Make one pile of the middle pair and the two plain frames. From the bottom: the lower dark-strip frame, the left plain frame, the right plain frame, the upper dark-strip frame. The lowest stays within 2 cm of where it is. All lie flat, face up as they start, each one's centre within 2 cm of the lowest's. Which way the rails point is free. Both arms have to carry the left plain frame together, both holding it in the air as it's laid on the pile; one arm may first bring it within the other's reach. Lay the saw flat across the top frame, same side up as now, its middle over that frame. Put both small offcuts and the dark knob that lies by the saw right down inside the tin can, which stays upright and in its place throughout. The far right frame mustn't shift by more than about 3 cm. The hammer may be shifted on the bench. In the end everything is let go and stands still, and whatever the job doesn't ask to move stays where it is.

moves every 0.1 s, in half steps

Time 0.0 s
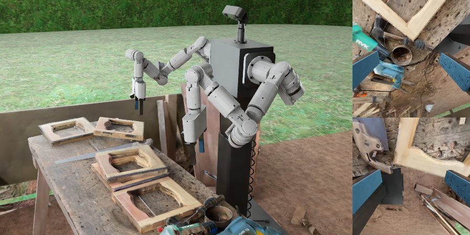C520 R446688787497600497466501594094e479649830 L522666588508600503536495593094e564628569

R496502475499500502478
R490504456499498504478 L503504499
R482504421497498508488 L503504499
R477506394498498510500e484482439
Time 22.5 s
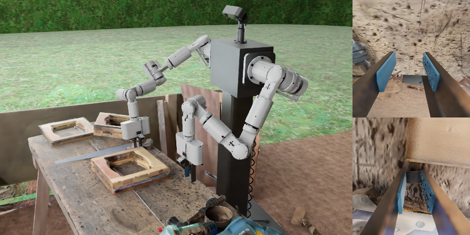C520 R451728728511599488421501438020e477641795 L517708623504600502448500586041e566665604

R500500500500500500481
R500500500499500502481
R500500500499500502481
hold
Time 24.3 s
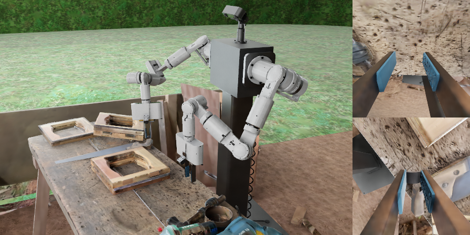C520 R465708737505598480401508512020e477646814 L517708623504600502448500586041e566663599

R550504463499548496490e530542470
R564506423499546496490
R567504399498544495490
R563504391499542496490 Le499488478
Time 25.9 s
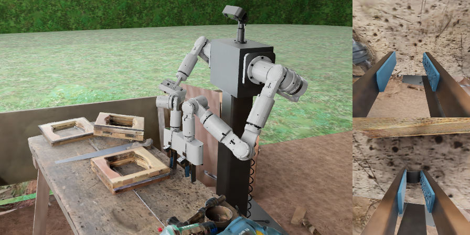C520 R497726683495598478449516584019e507654767 L517708623504600502448500586041e566660594

R500506500500500500518
R500500500500500500518 Le498490487
R500498500500500500513 Le499490485
hold
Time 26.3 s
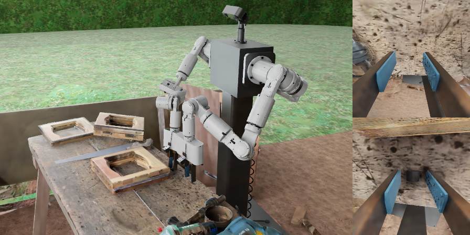C520 R497727683495598479449516585037e506653767 L517708623504600502448500586041e565659592

R501476498
R501456498
R497422503e467470497
R495394509e459460496
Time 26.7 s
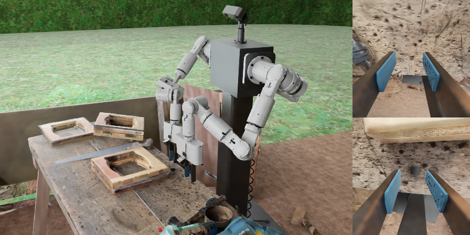C520 R497714683495598479449516584037e502650768 L517708623504600502448500586041e565659592

R473412544504500501500
R456440580506500502500
R445470599507500505500
R442490607507500505500
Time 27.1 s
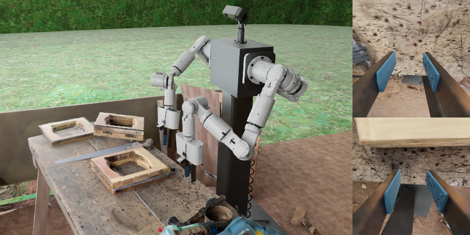C520 R488702700493598482448511585037e492648777 L517708623504600502448500586041e565658592

R441496610508500503500 Le500492489
R441496610509500503500 Le500492489
R441496610509500503500
R441496610508502501500
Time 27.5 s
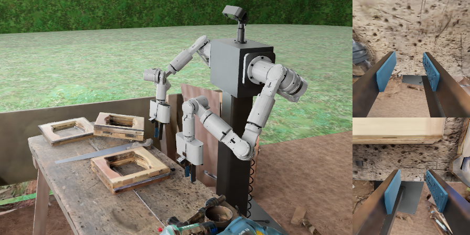C520 R476702724491599489448505585037e483649794 L517708623504600502448500586041e565658591

R443494611508502501500
R441492610510500502500
R439492608505506504536
R439492608498514506536
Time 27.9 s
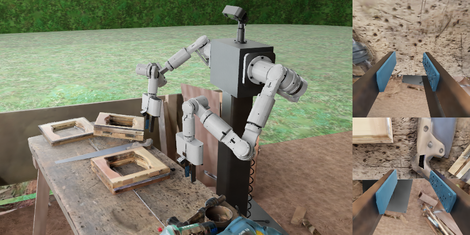C520 R462699747489599493451501587055e478647814 L517708623504600502448500586041e565658591

R441492610498516506524
R441490608498516506511
R439490608498516506500
R439490608498516506500
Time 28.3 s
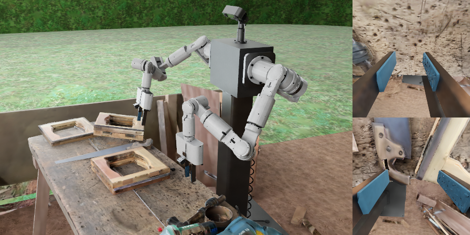C520 R449697770484598493462501592072e478643836 L517708623504600502448500586041e565658591

R439490608496514505500 L492500521499500502492
R439490608496514505500 L486500544499500504492
R441488610497516509500 L475500576495500507500
R441488608496516511500e535456598 L466500600495500509500
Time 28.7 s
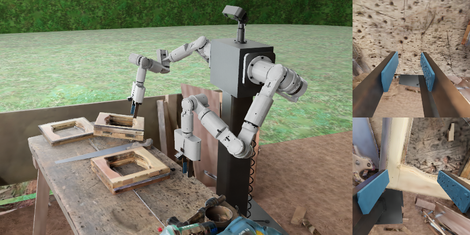C520 R436695793477597491472502596072e483637857 L513708635500600500448500585034e560659600

R441490608494516511500 L463500612495502509500
R441488610494516511500 L462500616495502509500
R441488610496516511500 L460498615497502509500e471506615
R441490610498516512500 L460498615494502511500e478502620
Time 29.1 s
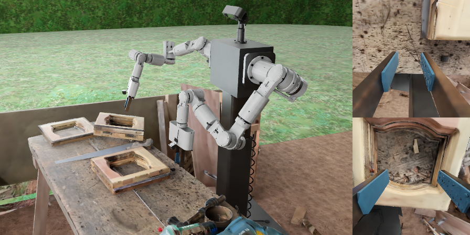C520 R423692816468594490483504598072e492627874 L504708660493600495448500586034e552659621

R443490605496516511500 L465498615495500509500
R446490602496516511500 L464498610497500509500
R459508579497512508500 L472514581497500508500
R471526556498508506500 L481530557496502505500
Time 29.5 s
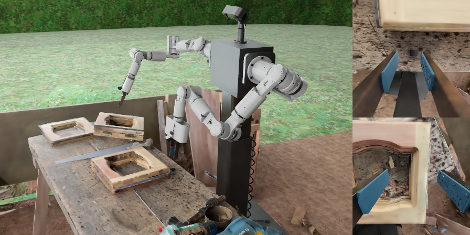C520 R411692835460591491493506600072e498620882 L497710680487599492448500586034e548656638

R488530528 L492532529e514512537
R499528508 L498526510e520520522
R500516500 L501516503
R500504500
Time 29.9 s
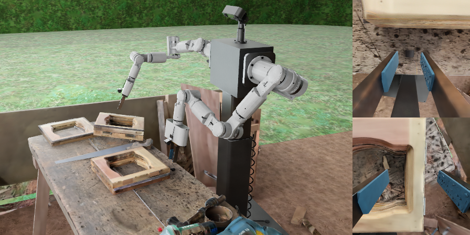C520 R411697837459591491494507600072e499621883 L497715682487599491448501586034e551658642

hold
hold
R502518501 L500520500500498500500
R501534503 L502540501
R502556505498498499500 L502546501
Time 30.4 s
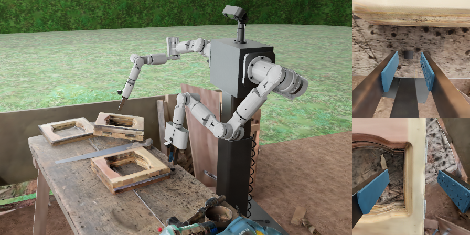C520 R411702838459591491493507600072e500623883 L497720682487599491448500585034e552659642

R502572505 L503548499e524522511
R503566503 L503532499e524520515
R503554499 L501518503
R501538498 L499514502
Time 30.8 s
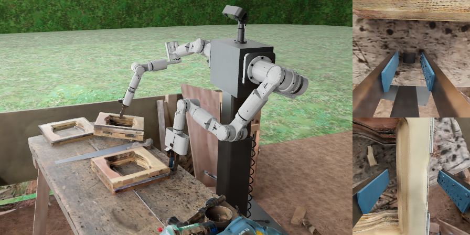C520 R411714838459591490493508599072e501628881 L497726682487599491448501585034e555662644

R500524500 L502512501
R500516500 L500508500500498500466
R500514500 L500504500500498500466e510506512
R500508500499498502460 L500500500500500500478e512508513
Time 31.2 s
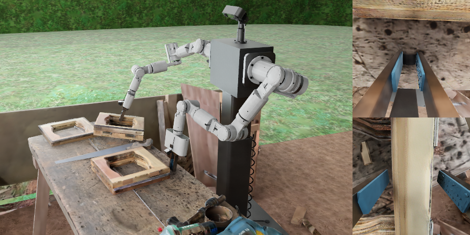C520 R411719838459591490493508599067e501631880 L497728682486599491447500585019e557663645

R503504499499500502460 L502500501501500498482
R502502501500500500460 L500500500502500501482
R500500500501500498460 L500500500500500500482
R500500500500500500460
